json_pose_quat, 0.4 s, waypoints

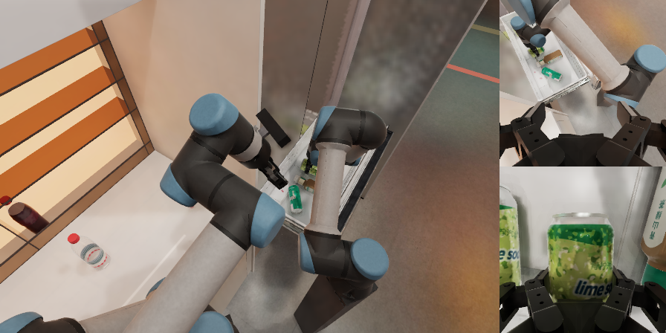R 612 -498 50, 3 3 -100, -65 76 0, 62. L 240 -36 737, 3 -50 -86, -100 -5 0, 85. Camera -126 198 1313, 55 -25 -79, -41 -91 0
{"right": {"position": [0.612, -0.498, 0.050], "rotation": [0.021, -0.346, 0.938, 0.008], "gripper": 0.062}, "left": {"position": [0.240, -0.036, 0.737], "rotation": [0.179, 0.701, -0.664, 0.189], "gripper": 0.085}}

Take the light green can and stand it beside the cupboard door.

{"right": {"position": [0.555, -0.524, 0.214], "rotation": [0.026, -0.175, 0.979, 0.098], "gripper": 0.022}}
